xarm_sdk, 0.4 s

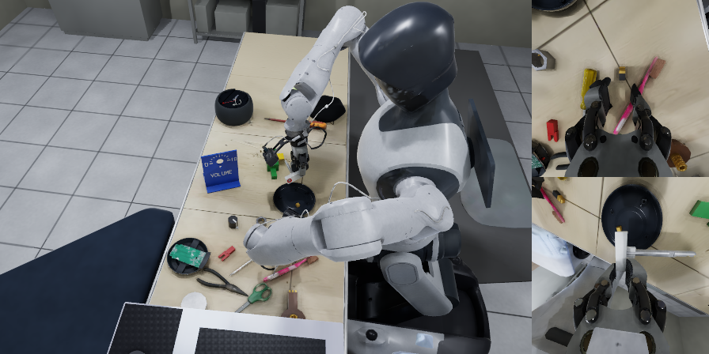R 294 -44 130, -16 28 -95, 35 -88 -32, 17. L 304 212 35, -23 -44 -87, -88 47 0, 32. Camera 291 835 1122, 9 -64 -76, -99 -15 1
right.set_servo_cartesian([294.3, -44.5, 129.7, -161.6, 2.7, 22.4])
right.set_gripper_position(118)
left.set_servo_cartesian([303.6, 212.2, 34.7, -180.0, -30.1, -117.9])
left.set_gripper_position(227)

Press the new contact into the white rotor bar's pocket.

right.set_servo_cartesian([294.2, -44.3, 129.6, -161.5, 2.8, 22.4])
right.set_gripper_position(0)
left.set_servo_cartesian([297.9, 204.6, 21.7, -180.2, -30.3, -118.1])
left.set_gripper_position(224)
